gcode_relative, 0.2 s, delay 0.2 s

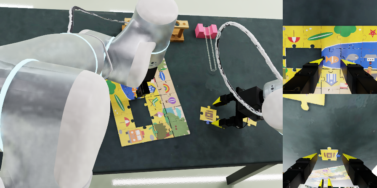R 528 -201 27, 13 48 -87, -97 25 0, 66. L 624 62 23, 0 0 -100, 98 18 0, 42. Camera 145 206 850, 48 -16 -86, -7 -99 15

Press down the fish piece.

T1 G91 G1 X0.0 Y0.0 Z0.0 A0.0 B0.0 C0.0 S66.1
T2 G91 G1 X-2.3 Y0.9 Z-2.6 A0.0 B0.0 C0.0 S16.4
